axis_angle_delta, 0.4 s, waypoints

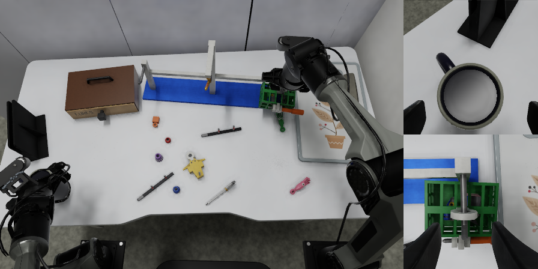R 434 -202 181, 37 -6 -93, -12 -99 1, 45. L 177 442 133, 46 46 -76, 72 -69 2, 93. Camera 3 -5 844, 40 4 -92, 0 -100 -4

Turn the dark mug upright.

right position: 0.0 0.0 0.0; gripper: 4.6
left position: -0.5 0.0 -0.7; rotation: -0.29 0.91 0.28 1.7; gripper: 9.4
